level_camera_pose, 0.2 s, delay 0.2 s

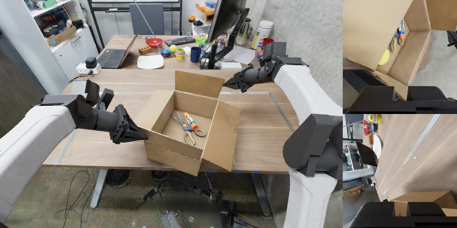R 209 403 542, -50 60 63, 38 80 -46, 0. L -88 407 284, 73 61 30, 57 -79 23, 0. Camera 616, -1 73 68, 100 1 0
R552601386450560563538580454000 L478602321573561530557421523000

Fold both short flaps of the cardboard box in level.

R544607373455571554543570443000 L483605334565571527564430530000
